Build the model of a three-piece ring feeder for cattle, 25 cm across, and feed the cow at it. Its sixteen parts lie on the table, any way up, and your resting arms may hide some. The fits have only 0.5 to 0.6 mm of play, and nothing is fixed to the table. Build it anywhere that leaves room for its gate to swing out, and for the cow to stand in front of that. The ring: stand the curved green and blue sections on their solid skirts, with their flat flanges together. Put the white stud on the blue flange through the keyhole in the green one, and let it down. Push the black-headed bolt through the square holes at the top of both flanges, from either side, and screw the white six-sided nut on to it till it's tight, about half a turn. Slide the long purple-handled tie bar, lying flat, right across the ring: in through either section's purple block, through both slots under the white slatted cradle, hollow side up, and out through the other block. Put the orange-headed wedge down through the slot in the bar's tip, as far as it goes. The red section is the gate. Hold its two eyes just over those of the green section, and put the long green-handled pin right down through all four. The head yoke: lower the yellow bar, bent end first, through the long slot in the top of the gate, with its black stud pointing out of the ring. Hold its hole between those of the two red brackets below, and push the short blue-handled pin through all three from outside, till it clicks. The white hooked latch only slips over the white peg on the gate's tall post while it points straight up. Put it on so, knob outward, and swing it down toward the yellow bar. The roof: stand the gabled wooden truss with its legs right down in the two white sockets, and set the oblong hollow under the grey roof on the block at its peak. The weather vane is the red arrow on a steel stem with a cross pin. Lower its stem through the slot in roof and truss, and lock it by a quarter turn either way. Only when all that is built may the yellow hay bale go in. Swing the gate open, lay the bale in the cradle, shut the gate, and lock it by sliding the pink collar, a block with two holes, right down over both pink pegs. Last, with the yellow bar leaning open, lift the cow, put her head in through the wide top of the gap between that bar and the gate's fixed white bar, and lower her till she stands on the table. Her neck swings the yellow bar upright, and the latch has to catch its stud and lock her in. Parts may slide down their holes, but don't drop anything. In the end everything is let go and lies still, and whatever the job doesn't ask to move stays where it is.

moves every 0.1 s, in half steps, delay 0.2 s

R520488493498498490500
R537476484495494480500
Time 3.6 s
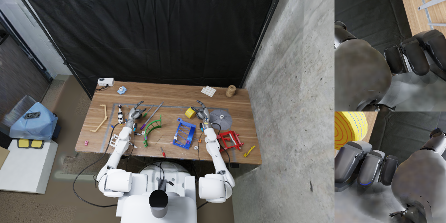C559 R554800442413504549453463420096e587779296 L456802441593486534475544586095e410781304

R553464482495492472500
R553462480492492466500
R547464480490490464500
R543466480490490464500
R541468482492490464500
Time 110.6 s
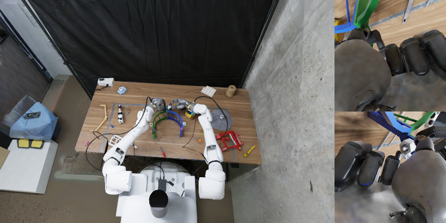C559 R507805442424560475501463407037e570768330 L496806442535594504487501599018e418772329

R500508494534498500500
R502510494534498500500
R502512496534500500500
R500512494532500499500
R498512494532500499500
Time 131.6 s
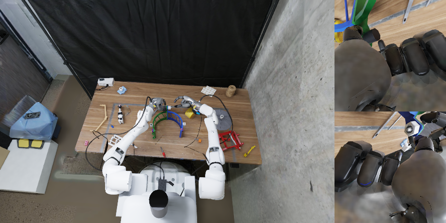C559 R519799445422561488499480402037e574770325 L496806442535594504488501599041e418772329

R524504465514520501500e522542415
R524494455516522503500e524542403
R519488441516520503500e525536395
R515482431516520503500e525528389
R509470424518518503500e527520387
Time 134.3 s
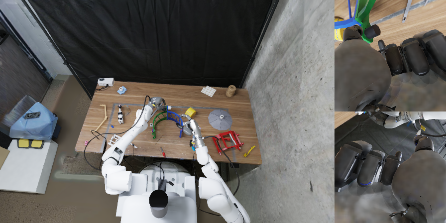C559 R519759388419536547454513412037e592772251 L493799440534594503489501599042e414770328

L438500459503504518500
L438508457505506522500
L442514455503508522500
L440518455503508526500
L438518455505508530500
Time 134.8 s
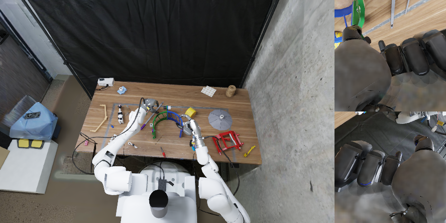C559 R519759388419536547454513412037e592772251 L478798430520598505494496600044e402767322

L454516462503508524500
L456518460501508526500
L448518456503510530500
L462514466503508522500
L460516464503508524500
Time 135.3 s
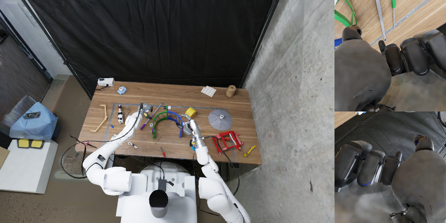C559 R519759388419536547454513412037e592772251 L466801421497600508502492600044e393762316

L450518458503510532500
L464514468501506522500
L466514467503508522500
L454516460505510530500
L444522448504512536500
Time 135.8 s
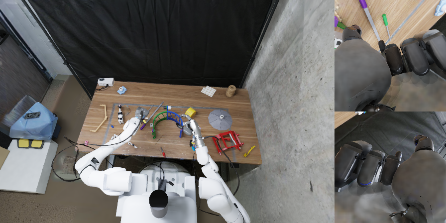C559 R519759388419536547454513412037e592772251 L456804414478597513511489599044e385756311

L444524447504512536500
L444524448504512536500
L443526445502512536500
L466518463499508522500
L464518464501508522500
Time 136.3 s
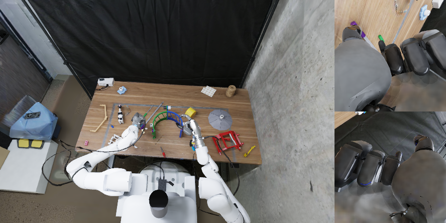C559 R519759388419536547454513412037e592772251 L442808403451584522524489596044e379748305

L452514460505510530500
L462518462501506522500
L464522460499506520500
L452518456503508526500
L456520458501506522500e489480470
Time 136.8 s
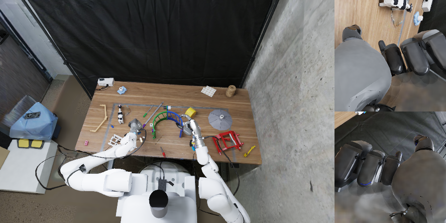C559 R519759388419536547454513412037e592772251 L434811395437573528532492594044e375742300

L456522456499506520500e491478470
L448520454501508524500
L446524450501508524500
L450526454501506518500
L454526458499504514500
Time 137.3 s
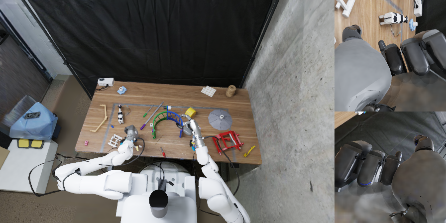C559 R519759388419536547454513412037e592772251 L422815386426557535539496592044e373735294

L456524462499502512500
L464524464498502510500
L473526475496502506500
L479524487
L484516497e501514474
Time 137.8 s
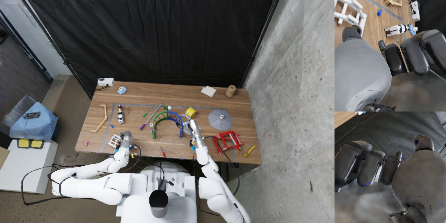C559 R519759388419536547454513412037e592772251 L413819379422551537542499591044e372732288

L486510501e503520468
L486512499
L486512497
L488510501
L490506502e506526464
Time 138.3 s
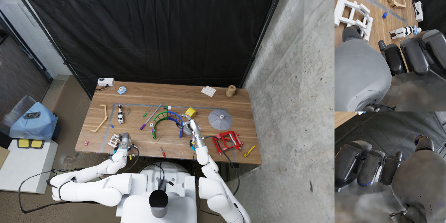C559 R519759388419536547454513412037e592772251 L410823378422550537542500591044e372735283

L494502502e506526466
L494502498
hold
hold
hold
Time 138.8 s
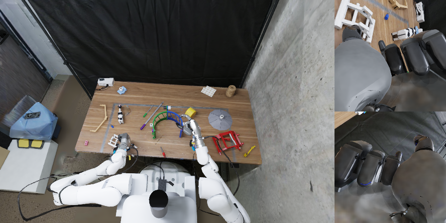C559 R519759388419536547454513412037e592772251 L408824379422550536542500591044e373738278

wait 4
L490512504
L478526511
L474532511500500502500e513536469
L478526509e514540463
L482520507
L484514509
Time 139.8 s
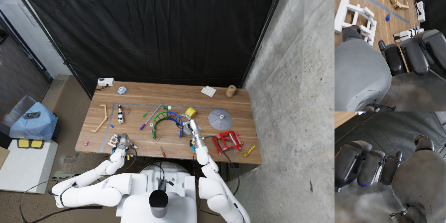C559 R519759388419536547454513412037e592772251 L405829380422550538543500590044e374742276

L488512507
L490514504e509518484
L494510504e509520482
L492510504
L490508506
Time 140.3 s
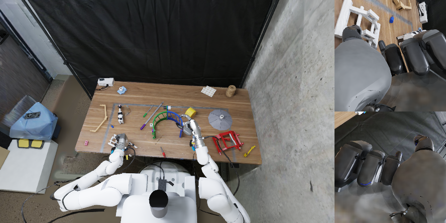C559 R519759388419536547454513412037e592772251 L402833382422550537543500590044e376746272

L492510504
L498506500500500500460
L500502500500500500460
L502500500500500500481
L502502498500500498482
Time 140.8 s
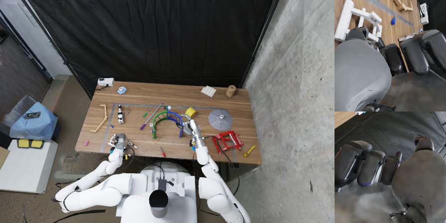C559 R519759388419536547454513412037e592772251 L400834383421549537543500590021e377748271

L502502498500500498482
hold
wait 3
R486524507500502500500 L504472500
R473548515 L508442502502500496490
R465554518 L525426511505498488490
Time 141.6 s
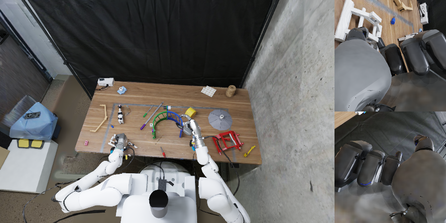C559 R519760388420536548454514413037e592773252 L401833382422551536542500591021e376747271

R467544518 L539432510507494480490e501494478
R471534517 L543438512507494478490e507508476
R482520511 L547444514503492474490
R492506504 L553446518503492470490
L541456518503496478490
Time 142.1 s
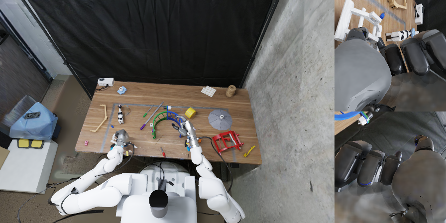C559 R512770392420536548454513412037e588777256 L409819384430563534536491593021e376744269

L543458520503496476490
L553456520501494470490
L541462520503496478490
L539462522501496478490
L549464520497492468490
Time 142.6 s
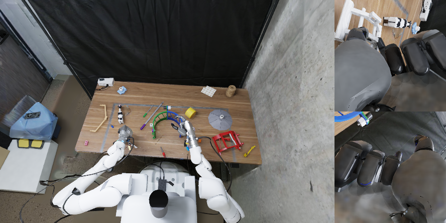C559 R512770392420536548454513412037e588777257 L421811387445578530529484594021e377747269

L559452527497494468490
L563450529497498472490
L551458524499500480490
L543464522501496476490
L545468518501492468490
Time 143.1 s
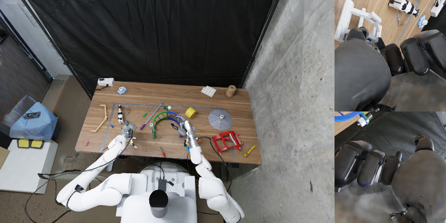C559 R512770392420536548454513412037e588777257 L434804390465591523521484596021e379752273

L547468520500490464490
L547468518500490462490
L549466520500490462490
L553466520500492462490
L557464521500492460490
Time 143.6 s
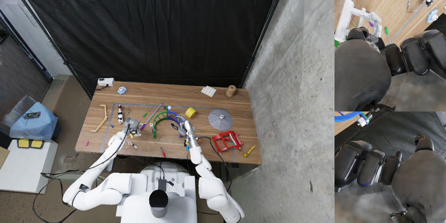C559 R512770392420536548454513412037e588777257 L446798393493598518508482598021e383760275

L555464522500492460490
L553466520498494462490
L553466520498494462490
L553466522496494462490
L555466520494496462490
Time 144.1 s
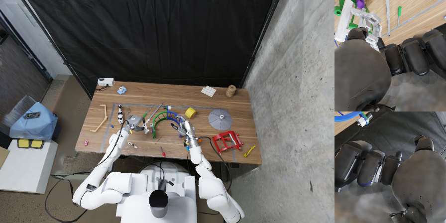C559 R512770392420536548454513412037e588777257 L460791396526595516496484599021e391769276

L549470518492494462490
L545472518492490462490
L543476516490488464490
L545476514488490464490
L545478514486490465490
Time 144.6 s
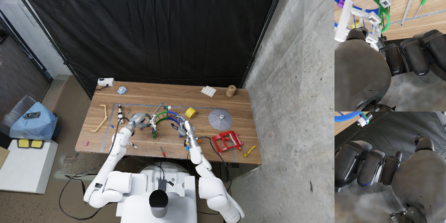C559 R512770392420536548454513412037e588777257 L472785400555583511486496599021e402778279

L547480516484490465490
L549484516484492467490
L545486514487494471490
L531490511491494480490
L524494509493496486490
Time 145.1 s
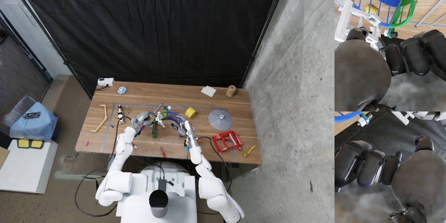C559 R512770392420536548454513412037e588777257 L483782403576565506480514597021e413785282

L522498507493496486490
L520498507493496488490
L516498505496498490490
L514498507496498492490
L512500507496498492490
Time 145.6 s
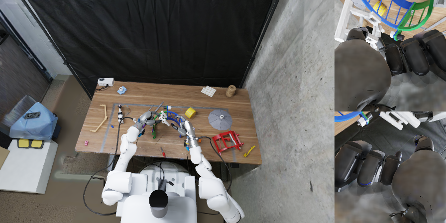C559 R512770392420536548454513412037e588777257 L488782404582557505479523595021e420787284

L514498507496498492490
L514498505496498492490
L508498504
L502498504
L500498504
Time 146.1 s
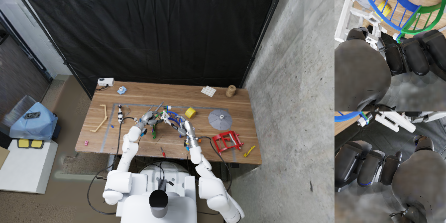C559 R512770392420536548454513412037e588777257 L491783404586552503479528594021e423788284

L500496502
L500496502e492498504
L500496502e490498504
hold
hold
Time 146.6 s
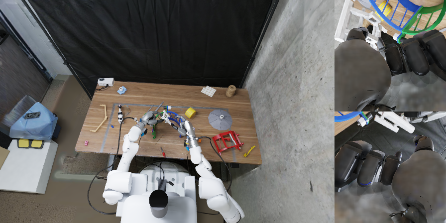C559 R512770392420536548454513412037e588777257 L491783405586552504479528594021e423788285

hold
hold
hold
hold
hold
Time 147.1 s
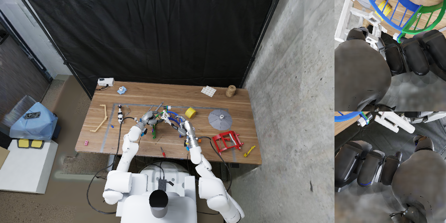C559 R512770392420536548454513412037e587778257 L491782405586552504479528594021e423788285

R488514507
R479526513
R473532513
R475528513
R480522509
R484516507
R486514507
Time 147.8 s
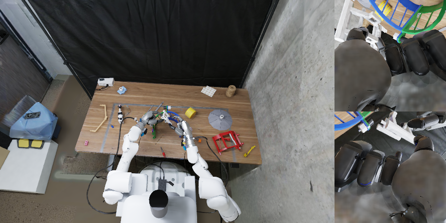C559 R507776395420536548453513412037e584780260 L491782405586552504479528594021e422788285

R486512507
R488510505
R490510504
R490510504
R490510504
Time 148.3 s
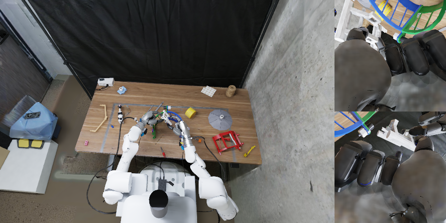C559 R504779396420536548454513412037e582782262 L491782405586552504479528594021e422788285

R494506502500498502463
R498502502500498502463
R498500500500500500491
R500500500500500500491
R500500498498500500491
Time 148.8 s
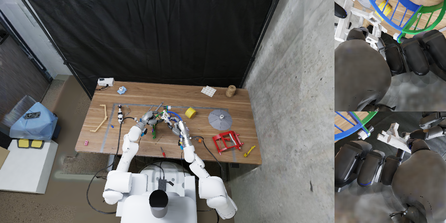C559 R503780397419535548454513412011e581782264 L491782405586552504479528594022e422788285

hold
hold
hold
hold
L500500500500500500528
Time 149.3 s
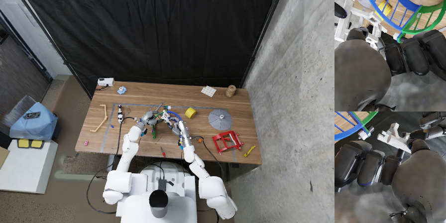C559 R503780397420536547454512412011e581782263 L492782405586552504479528594022e422788285

L500500500500500500528
L500500500500500500522
L500500500500500500505
hold
hold
hold
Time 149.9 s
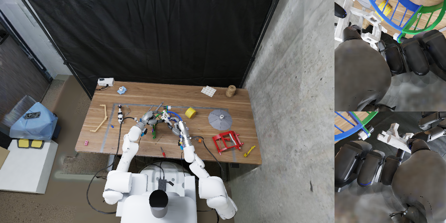C559 R503780397419536547454512412011e581782263 L492782405586552504479528594044e422788284

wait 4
L478484491
L455470482
L433492487498494508500
L428522495497488512500
L440532497497488512500
R492520498504500490491 L448542500495484516492
R486542497507500482491 L448552504493480522492
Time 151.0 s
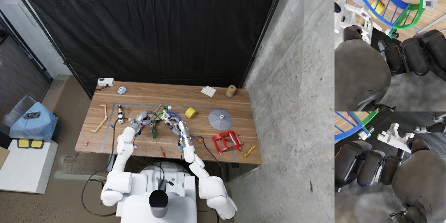C559 R503780397419536547454512412011e582782264 L478782403582557508473527592044e417786281

R488536497505498486491 L472538499495488514500
R486538497505498480491 L480536499495488516500
R482546497511500469491 L470546505495480522500
R480554495510500465491 L470550505493478526500
R480554493510500465491 L474550505493478526500
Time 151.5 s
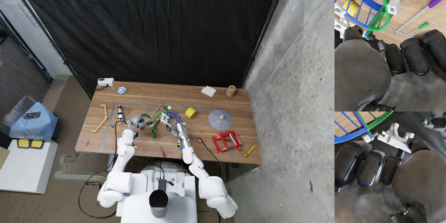C559 R500789396428547550457527414011e582782265 L467792405568571518453524585039e414785281

R482548495512500465491 L476548507493478524500
R482548495510500465491 L478550507493480524500
R484546497510500465491 L474550509493480526500
R482544495512500465491 L472552509493478526500
R482544495512498465491 L472556511493478526500e536510538
